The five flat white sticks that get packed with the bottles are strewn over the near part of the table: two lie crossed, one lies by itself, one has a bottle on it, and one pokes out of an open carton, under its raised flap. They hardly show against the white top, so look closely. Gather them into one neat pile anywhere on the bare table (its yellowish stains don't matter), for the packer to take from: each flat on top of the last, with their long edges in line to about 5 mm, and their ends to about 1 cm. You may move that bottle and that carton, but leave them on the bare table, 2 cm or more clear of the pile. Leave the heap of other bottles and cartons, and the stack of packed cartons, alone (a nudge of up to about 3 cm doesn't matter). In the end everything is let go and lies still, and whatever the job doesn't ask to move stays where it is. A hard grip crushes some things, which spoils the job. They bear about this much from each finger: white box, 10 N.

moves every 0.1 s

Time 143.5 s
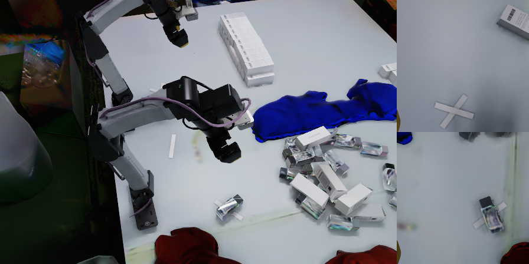C553 R523692385546588515533499406095 L486694506542590514531500405094

L495512501499493502460
L491524502498486505460
L486534503497480507460
L486534504497476506479
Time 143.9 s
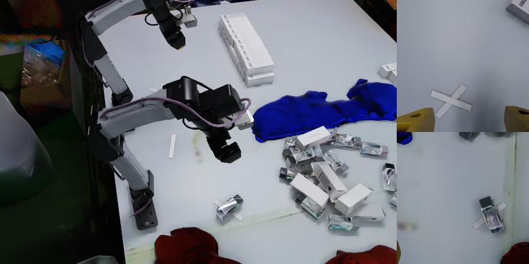C553 R523692385546588515533499406095 L482703506533593514541500409041

L487532505498474504488
L487532506498472504500
L487532506498472503500
L487532506497472503500
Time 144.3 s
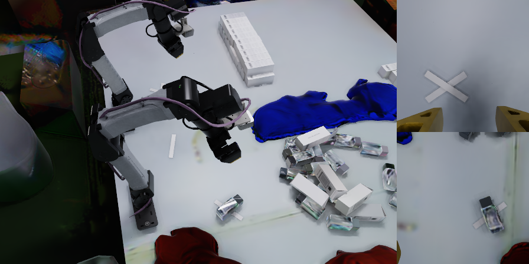C553 R523692385546588515533499406095 L478715506521596517561500421035

L487533506497472503500
L486533506497472503500
L486534506496472503500
L485534506496471503500
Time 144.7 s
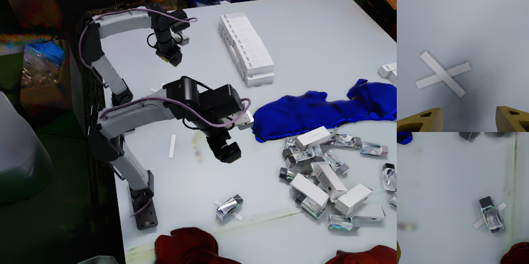C553 R523692385546588515533499406095 L474726506512598515576501436035

L485534506495471502500
L486536506495471503500
L486538505494472503500
L487539504493472502500
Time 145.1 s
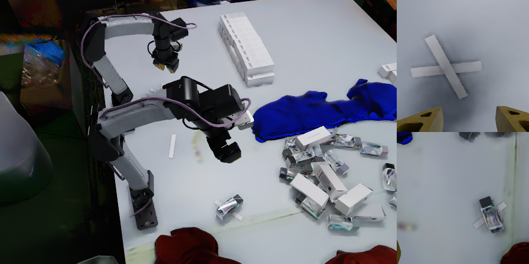C553 R523692385546588515533499406095 L468738508503599511592502461035

L491526503495480501500
L492523502495481500500
L494522501495483500500
L491525499494482501500
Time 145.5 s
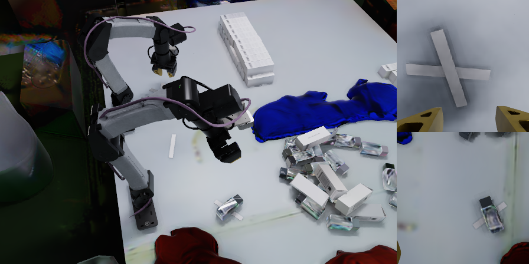C553 R523692385546588515533499406095 L466746509501600507597501478035

L493519498495487501500
L494515498496488500500
L494513499496490500500
L493514498495490501500
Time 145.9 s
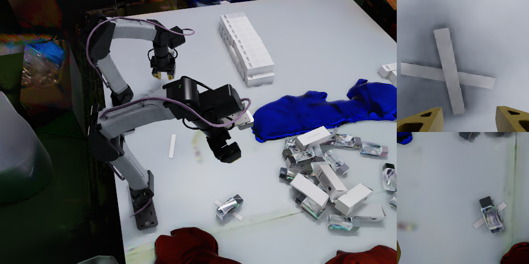C553 R523692385546588515533499406095 L465750510501600505599499488035

L493514497495491502500
L493513496495491502500
L493512496496492501500
L492512497496492501500
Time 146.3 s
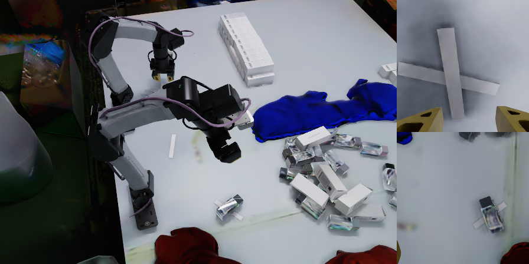C553 R523692385546588515533499406095 L464753510501600502600499494035

L492511497496493502500
L494508497496494502500
L495505496497496502500
L495504495497497502500
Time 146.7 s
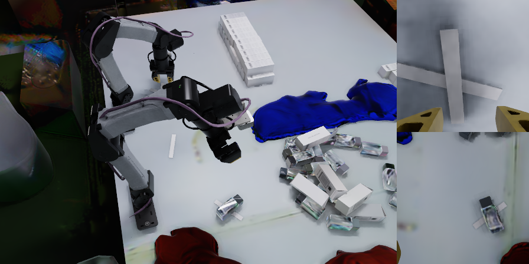C553 R523692385546588515533499406095 L464755510501600501600499497035

L494503495498497502500
L494503495498497502500
L495503496498498502500
L496501497
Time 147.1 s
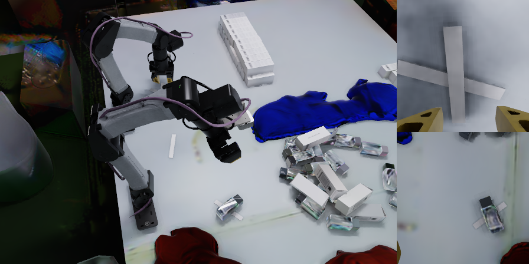C553 R523692385546588515533499406095 L463756509501600500600499499035

L497501498
L497501498
L497500498
L498500498
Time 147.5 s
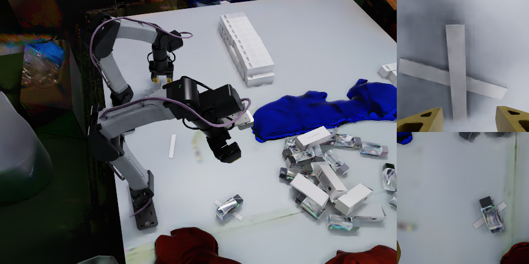C553 R523692385546588515533499406095 L463756509500600500600500500035

hold
hold
hold
hold
L498506489
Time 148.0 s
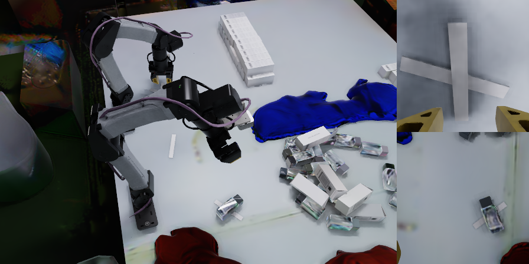C553 R523692385546588515533499406095 L462756509499600499600501500035

L496512479
L496518476
L501516483502499497500
L506514492503498495500
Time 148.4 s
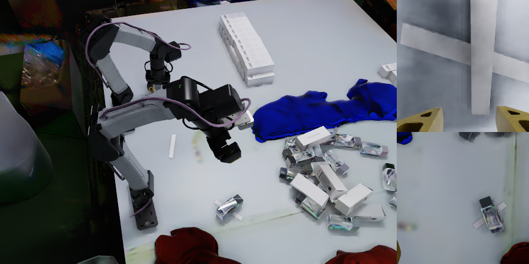C553 R523692385546588515533499406095 L458762500495600496600505499035

L509510497504499495500
L510509501504499494500
L511508504504500495500
L510508505503500495500
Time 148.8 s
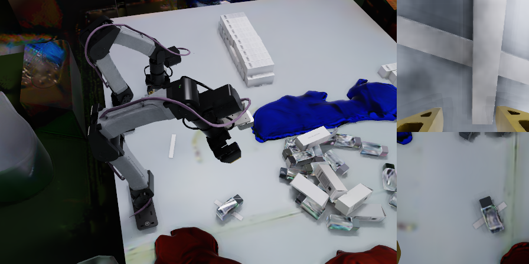C553 R523692385546588515533499406095 L458766499496600497600504500035

L509508505503500496500
L508506504502500497500
L507507503502500497500
L507507504502500497500
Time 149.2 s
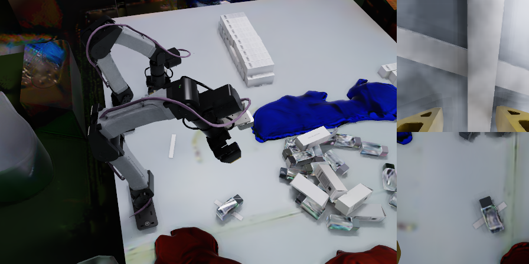C553 R523692385546588515533499406095 L459768499498600498600503501035

L506508503502501497500
L506505503502501498500
L506503503502501498500
L505503502
L505503502
L505503502
L505503502
L505503502
L505503502
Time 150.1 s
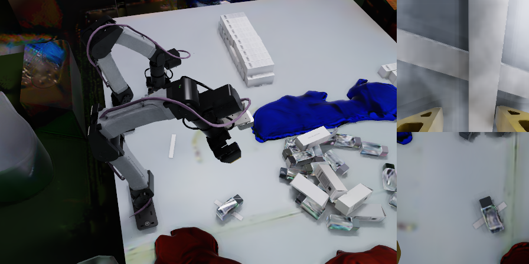C553 R523692385546588515533499406095 L458769499498600498600503501035

L505503502501501498476
L505503502501501498476
L503503502502501499487
L501503501
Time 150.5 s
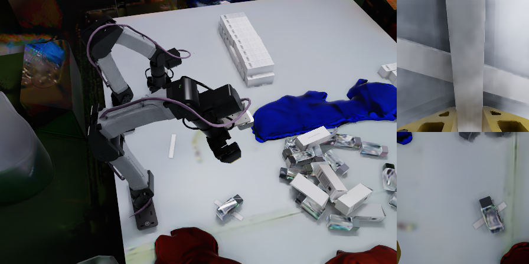C553 R523692385546588515533499406095 L460769499500600498600500501015

L501503501
L501503501
L500503501501500500506
L500503501
L500503501
L500503501
L500503501
L500503501
L500503501
L500503501
L500492501
L500481501500500500500
L501474498500508500500
L504469496501515499500
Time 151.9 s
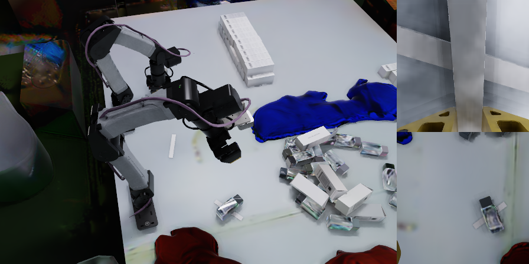C553 R523692385546588515533499406095 L460766499499600498600501499015

L504473493501522499500
L502479490500527500500
L501483488500529500500
L502484488501530499500
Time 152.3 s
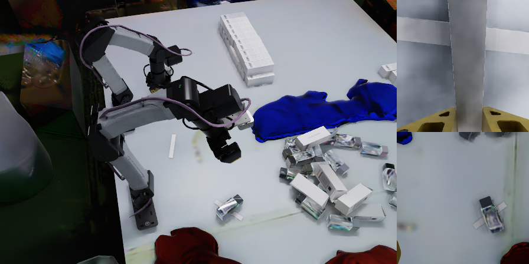C553 R523692385546588515533499406095 L459761495498600497597502476015

L504484488501531498500
L505485489501531498500
L505487489501531498500
L506488488501531497500
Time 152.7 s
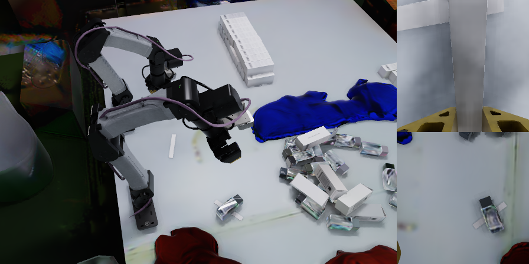C553 R523692385546588515533499406095 L459759490497600497586501449015

L506488488501531497500
L506489488501530497500
L506490487501530497500
L506490487501530497500
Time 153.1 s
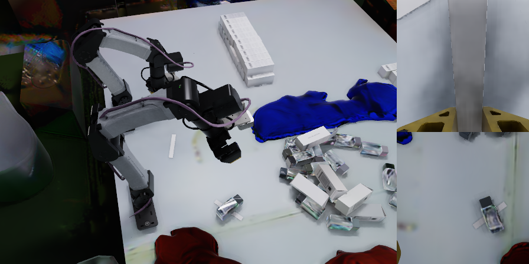C553 R523692385546588515533499406095 L460758486497600498568500426015

L506491487501530497500
L505491487501530497500
L505492487501530497500
L505492487501530497500
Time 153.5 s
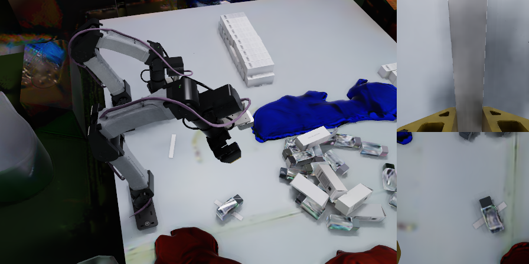C553 R523692385546588515533499406095 L460758481497600498544500410015

L505493487501530497500
L505493486501530498500
L505493486501530497500
L505492487501530497500
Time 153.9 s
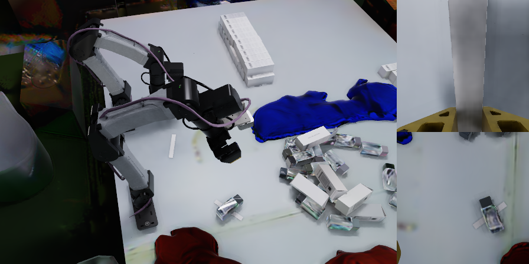C553 R523692385546588515533499406095 L460757476496600498516499401015

L506492487501530497500
L506492487501530497500
L507492487500530497500
L508492487500530496500
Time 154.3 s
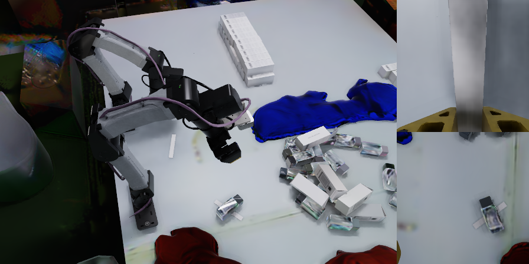C553 R523692385546588515533499406095 L460757471495600499488499401015

L509491486500530496500
L509491485500530496500
L510491485500530496500
L510492485500530497500
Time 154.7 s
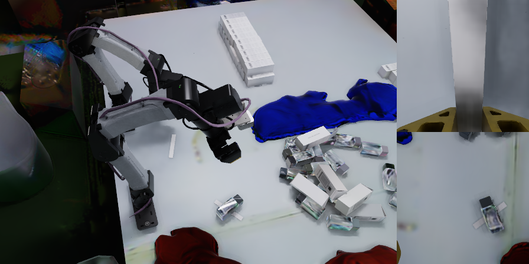C553 R523692385546588515533499406095 L460757467496600500464498407015

L510492484500530497500
L510492484499530497500
L510492484499530496500
L510492483499530496500
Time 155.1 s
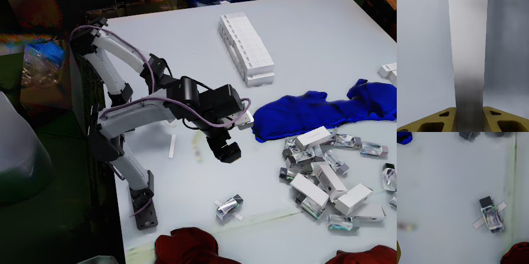C553 R523692385546588515533499406095 L460757462495600501436498423015

L511492482499530496500
L512492482498530496500
L512492482498530496500
L512492481498530496500
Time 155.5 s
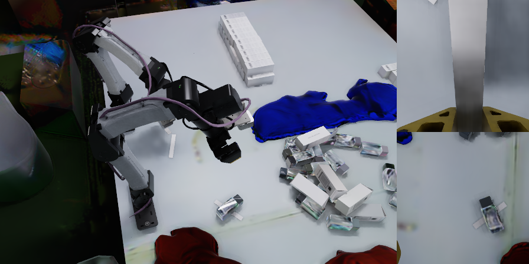C553 R523692385546588515533499406095 L460756458495600502417497444015

L513493480498531496500
L514493480497531496500
L514494480497531496500
L514494479497531495500
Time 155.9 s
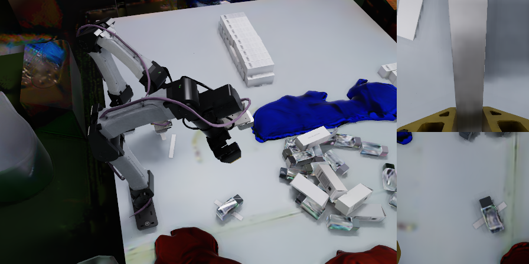C553 R523692385546588515533499406095 L461757453494600503405496470015

L515494478497531495500
L515495479497531496500
L518498481497524496500
L519500484497517496500
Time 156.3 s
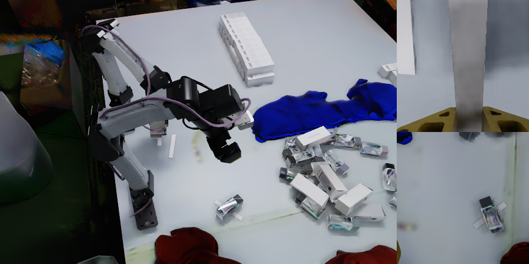C553 R523692385546588515533499406095 L463758449495600504400495494015

L519501486497512495500
L519500486497509495500
L518499486496508495500
L518498486496507495500
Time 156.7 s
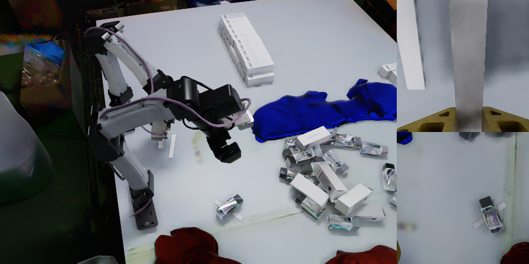C553 R523692385546588515533499406095 L465760448495600504400495501015

L517498487496506495500
L516498487497506496500
L514497488497505496500
L513495490497504496500
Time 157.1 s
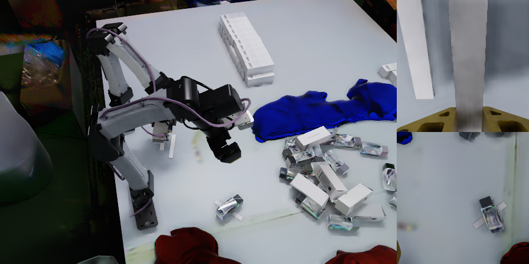C553 R523692385546588515533499406095 L467761446495600504400495504015

L511494491497503496500
L510493492497503496500
L510494492497503496500
L510494492497503496500
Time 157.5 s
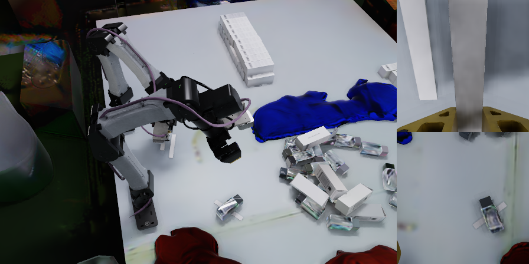C553 R523692385546588515533499406095 L468761446497600503400497505015

L509494493497502497500
L505496495498502498500
L502498497
hold
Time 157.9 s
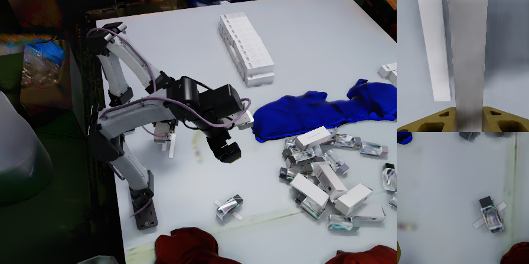C553 R523692385546588515533499406095 L470760444499600501400499507015

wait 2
L506505498
L511509497
L511509497
L512509497
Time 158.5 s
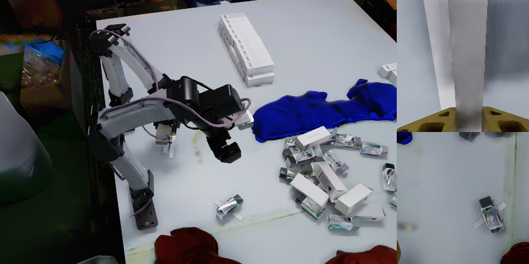C553 R523692385546588515533499406095 L472762443499600502400499508015

L512508498
L513508499
L511508499
L508506500
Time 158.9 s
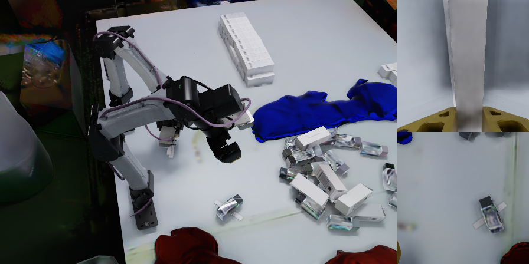C553 R523692385546588515533499406095 L475764443499600501400499508015

L505507500
L502508501
L501509502
L499510503
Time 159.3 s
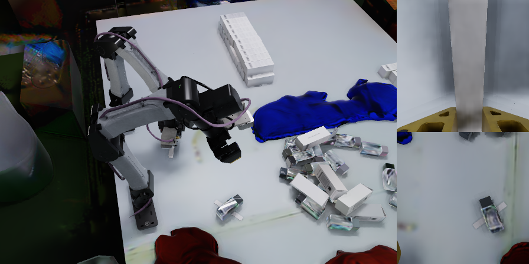C553 R523692385546588515533499406095 L477765442501600500400501508015

L498510504
L496509505
L495509506501498503500
L494508506502498503500
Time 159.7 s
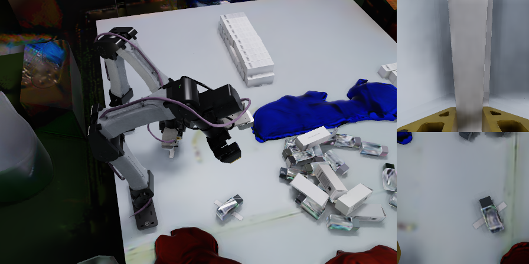C553 R523692385546588515533499406095 L478765441502600500400502508015

L493508506502499503500
L493508506502499503500
L493507506502499503500
L495506506501499503500
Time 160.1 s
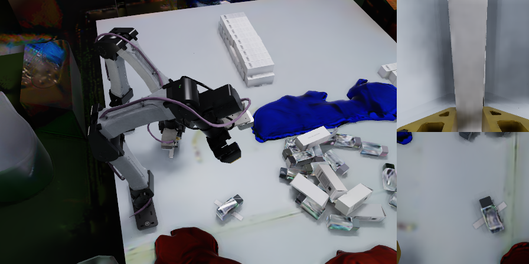C553 R523692385546588515533499406095 L476766442500600501400500508015

L497504504
L499502502
hold
hold
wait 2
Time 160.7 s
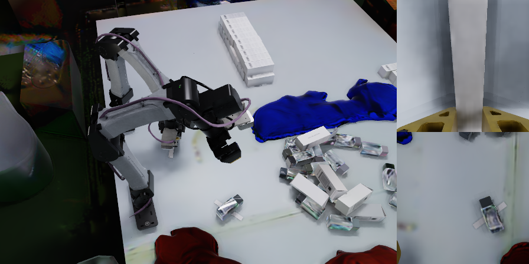C553 R523692385546588515533499406095 L476767443499600501400499507015

L499500500500500500514
L500500500500500500514
L500500500500500500509
hold
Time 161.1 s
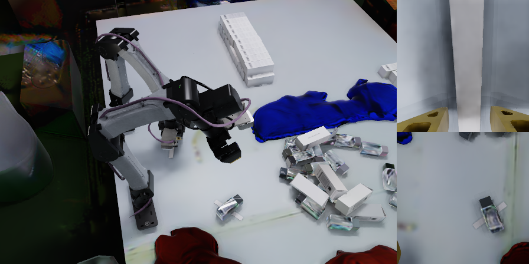C553 R523692385546588515533499406095 L476767443499600501400499507028

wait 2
L500489500
L500479500
L497469510500492500507
L497461520499484498507
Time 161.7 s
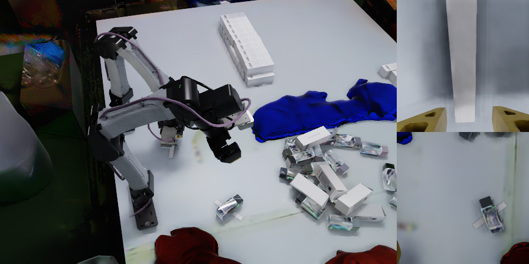C553 R523692385546588515533499406095 L475764444498600501400498505032

L493466533500477498500
L489475540500474500500
L488487531501481502500
L484495533501481503500
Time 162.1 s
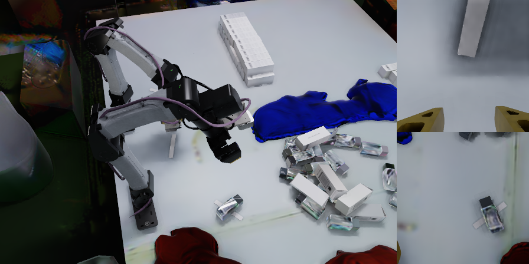C553 R523692385546588515533499406095 L475757455500600500402500482034

L484497535501479502500
L487496528501482501500
L489494530501481500500
L489495533501480500500
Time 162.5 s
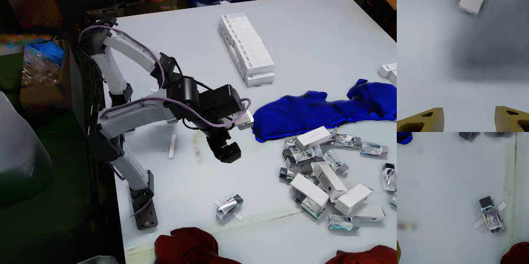C553 R523692385546588515533499406095 L472756465499600500407499464034

L489497529501483500500
L488496531501482500500
L488496533501481500500
L489497528501483500500
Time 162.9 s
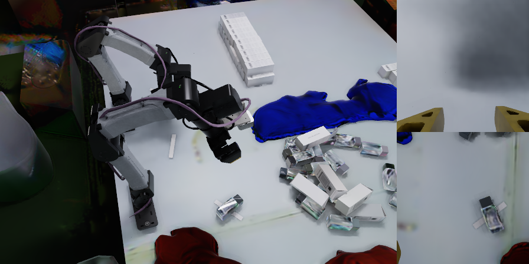C553 R523692385546588515533499406095 L469756476499600500417499444034

L488497530501483500500
L487497532500482501500
L489497528501485501500
L489496529501485500500
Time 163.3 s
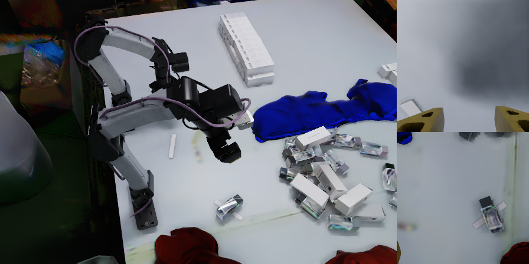C553 R523692385546588515533499406095 L466756486499600499430499428034

L489496530501484500500
L490496527501486500500
L490496526501487500500
L492496525501488500500
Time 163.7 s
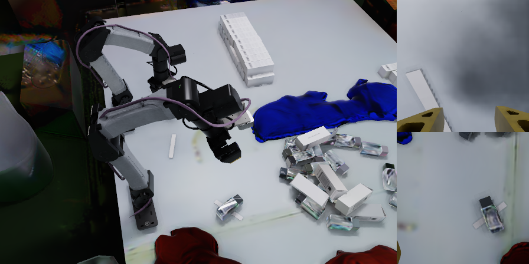C553 R523692385546588515533499406095 L463756494499600499444499417034

L492496528501486500500
L497496519501491500500
L501494517501494499500
L502493516502494498500
